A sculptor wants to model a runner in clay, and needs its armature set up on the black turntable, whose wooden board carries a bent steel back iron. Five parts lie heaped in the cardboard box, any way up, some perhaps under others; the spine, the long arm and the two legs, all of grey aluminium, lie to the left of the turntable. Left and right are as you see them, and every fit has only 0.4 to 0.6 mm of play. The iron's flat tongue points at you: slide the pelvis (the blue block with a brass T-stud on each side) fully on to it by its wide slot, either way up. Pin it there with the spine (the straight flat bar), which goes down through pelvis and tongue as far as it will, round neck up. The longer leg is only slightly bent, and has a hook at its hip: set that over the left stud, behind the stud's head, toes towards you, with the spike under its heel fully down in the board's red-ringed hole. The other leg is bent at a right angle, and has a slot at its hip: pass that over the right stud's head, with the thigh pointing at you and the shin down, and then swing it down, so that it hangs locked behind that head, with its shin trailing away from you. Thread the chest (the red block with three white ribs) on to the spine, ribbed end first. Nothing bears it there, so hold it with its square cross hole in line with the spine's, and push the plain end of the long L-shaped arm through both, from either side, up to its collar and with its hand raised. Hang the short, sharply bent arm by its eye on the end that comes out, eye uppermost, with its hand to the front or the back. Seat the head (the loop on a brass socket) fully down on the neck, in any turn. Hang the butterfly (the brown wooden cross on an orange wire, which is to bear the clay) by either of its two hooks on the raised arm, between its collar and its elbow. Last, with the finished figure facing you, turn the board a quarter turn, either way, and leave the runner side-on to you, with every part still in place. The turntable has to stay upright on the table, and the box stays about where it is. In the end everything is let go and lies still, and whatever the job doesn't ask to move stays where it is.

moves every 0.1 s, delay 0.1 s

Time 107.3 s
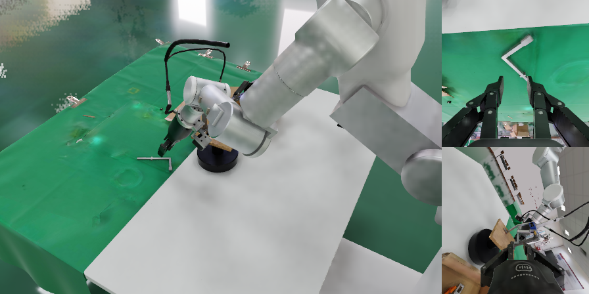C543 R511712527422525443458411518049e619650543 L452743509458586529556500583035e511645422

R517504520499502490517
R519507525498504485507
R514505520500502490500
R513506518500502490500
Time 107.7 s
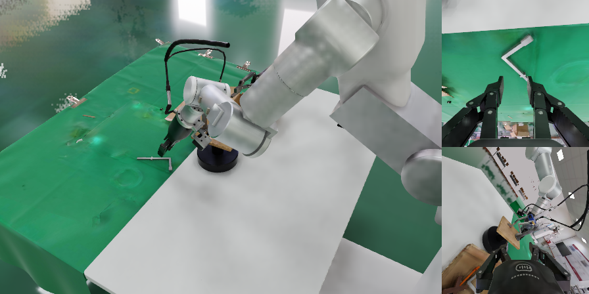C543 R517714535424534445447418522065e625645548 L452743509458586529556500583035e511645422

R515509525499504485500
R511506521501503490500
R509506518501503490500
R511510525499505485500
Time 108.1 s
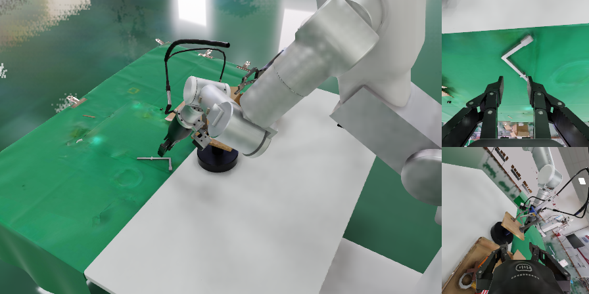C543 R522717543428547448434430527065e628640553 L452743509458586529556500583035e511645422

R512510533501506484500
R510510531501507484500
R510510528500507483500
R509509527501506484500
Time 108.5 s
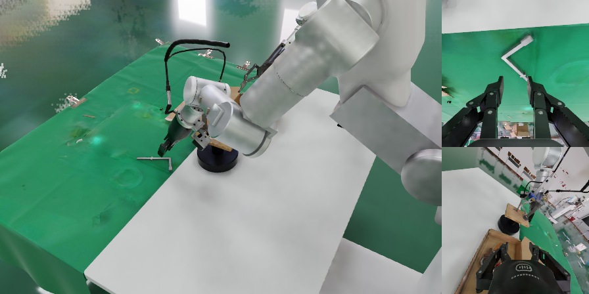C543 R527721554436561454423446535065e629635559 L452743509458586529556500583035e511645422

R507509526501506485500
R507509523501507484500
R507509520501508484500
R505508518502507485500
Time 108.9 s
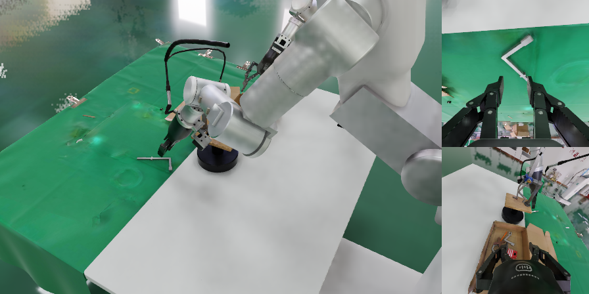C543 R531726563448575460417466544065e625630564 L452743509458586529556500583035e511645422

R504510515502507485500
R503509512502507485500
R501510507502508485500
R499510506502508486500
